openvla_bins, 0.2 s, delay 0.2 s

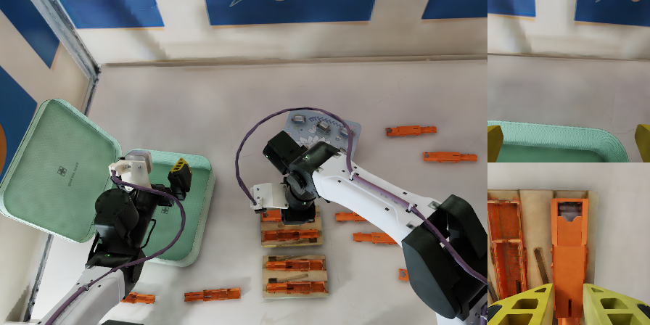R 104 112 849, -10 46 88, -2 -89 46, 18. L -177 -1 798, 19 -76 62, 97 4 -25, 93. Camera 856, -10 -45 -89

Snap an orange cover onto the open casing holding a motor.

121 119 121 135 119 132 8 128 128 128 128 128 128 255
